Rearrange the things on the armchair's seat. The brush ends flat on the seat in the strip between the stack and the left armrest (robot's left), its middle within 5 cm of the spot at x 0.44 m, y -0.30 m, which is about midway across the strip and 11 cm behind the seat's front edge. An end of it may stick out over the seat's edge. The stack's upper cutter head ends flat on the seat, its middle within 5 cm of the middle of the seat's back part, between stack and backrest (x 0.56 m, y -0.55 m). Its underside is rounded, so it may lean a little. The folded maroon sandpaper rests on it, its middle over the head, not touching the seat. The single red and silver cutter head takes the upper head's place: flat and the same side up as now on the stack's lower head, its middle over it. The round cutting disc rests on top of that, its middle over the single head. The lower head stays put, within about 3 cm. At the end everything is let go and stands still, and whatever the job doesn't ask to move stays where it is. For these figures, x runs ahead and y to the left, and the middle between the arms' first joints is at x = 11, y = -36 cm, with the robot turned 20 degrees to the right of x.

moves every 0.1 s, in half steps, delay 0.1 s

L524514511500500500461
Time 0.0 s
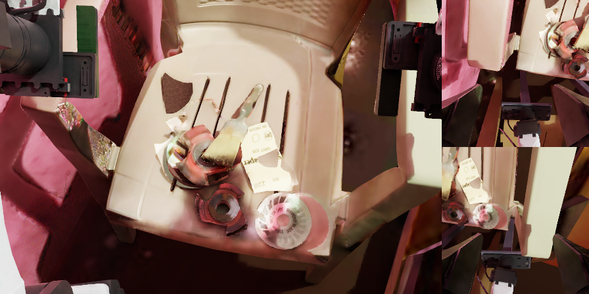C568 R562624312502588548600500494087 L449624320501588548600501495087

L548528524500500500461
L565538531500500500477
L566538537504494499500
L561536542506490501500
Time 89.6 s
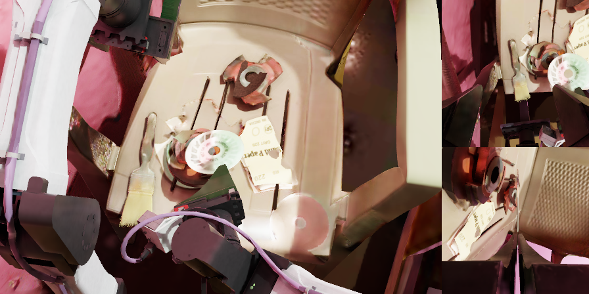C568 R499674308474541588484409538001 L470638343510591539597500475086

R465476525514490510499
R469476523514492510499
R471474522514492512499
R471474522514494512499
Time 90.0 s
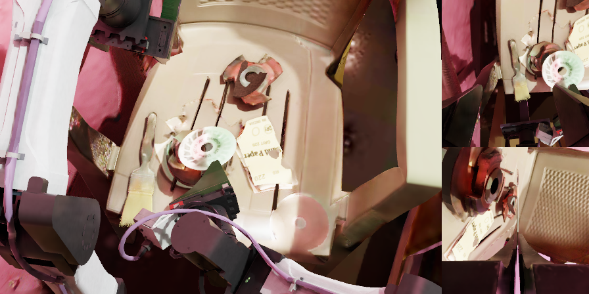C568 R496675310471540587482409536001 L470638343510591539597500475086

R473476522514494510499
R476472518514496510499
R478468513514496510499
R479464511514496512499
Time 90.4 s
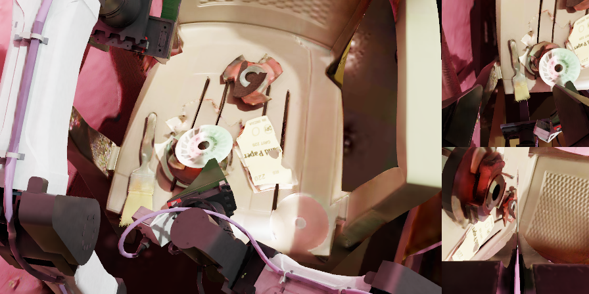C568 R495677312470540587482408536001 L470638343510591539597500475086

R481466511512496510499
R483468510511496508499
R483470510511498508499
R485470510511498508499
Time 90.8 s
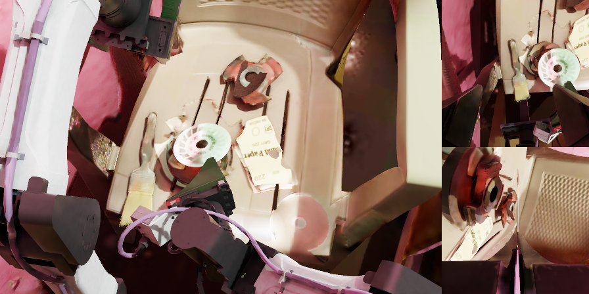C568 R494676312469539587483408535001 L470638343510591539597500475086

R485470510511498508499
R485468510511498508499
R485468510511498508499
R485468510511498508499
R485468510511498508499
R485468510511498508499
R485470508511498508499
R489476508509498507499
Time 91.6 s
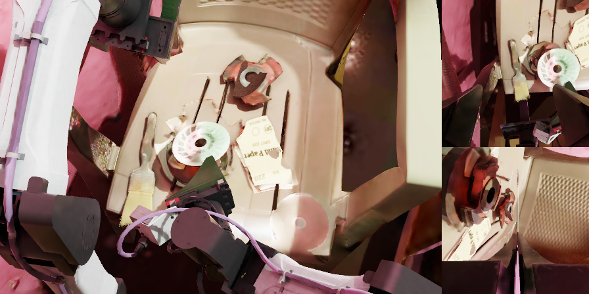C568 R493675312468536587484407533001 L470638343510591539597500475086

R491482505505500505499
R492488503
R494490503
R494490503
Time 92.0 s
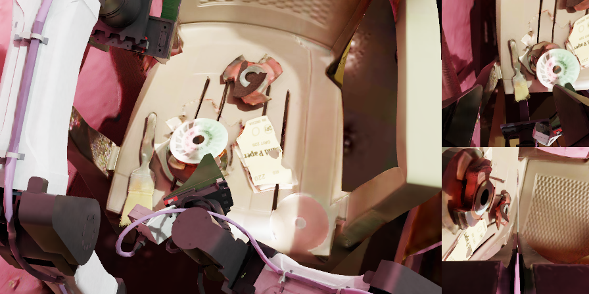C568 R493674313467535588485406532001 L470638343510591539597500475086

R494490503
R494490503
R494490503
R494490503
R494490503
R496492503
R498494502
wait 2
